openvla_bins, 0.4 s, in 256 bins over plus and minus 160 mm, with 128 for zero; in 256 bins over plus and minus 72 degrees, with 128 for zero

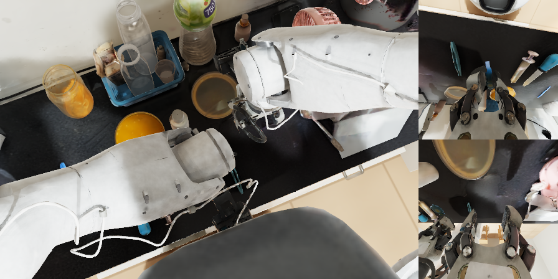R 97 -44 838, 0 24 97, 93 -37 9, 60. L -21 93 846, 0 24 97, -85 51 -13, 10. Camera 887, 0 -25 -97

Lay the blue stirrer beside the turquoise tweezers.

128 128 128 128 128 128 127 144 131 132 128 131 141 0
